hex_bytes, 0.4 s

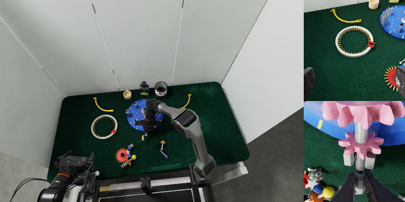R -49 994 398, -20 92 -34, 97 24 9, 13. L -344 793 203, 3 56 83, 100 6 -8, 100. Camera 1051, -1 85 53, 100 1 0

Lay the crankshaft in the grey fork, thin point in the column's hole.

7FB7FB803800800800FFF800800800800800800000
